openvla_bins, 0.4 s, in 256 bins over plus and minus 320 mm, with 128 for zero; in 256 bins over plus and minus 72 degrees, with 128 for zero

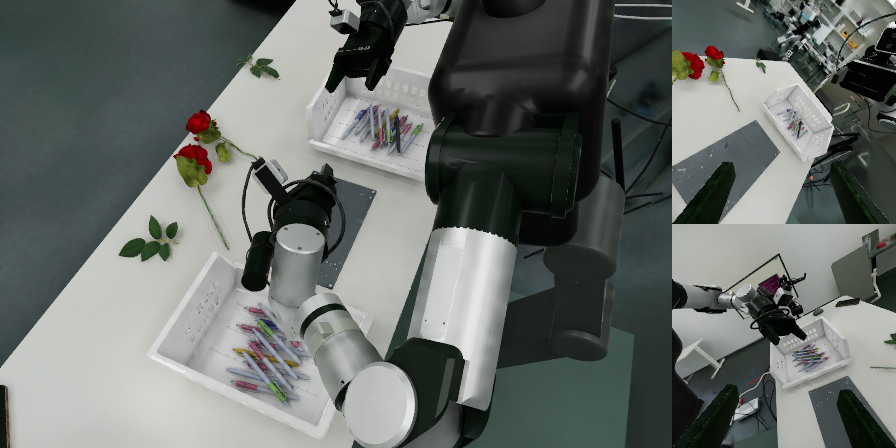R 29 -264 918, -41 87 -29, -75 -14 65, 86. L -51 -64 871, 2 -56 83, 76 -53 -38, 86. Camera 1007, 0 -55 -84

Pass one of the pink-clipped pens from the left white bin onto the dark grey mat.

128 128 128 128 128 128 255 133 147 139 107 136 129 255
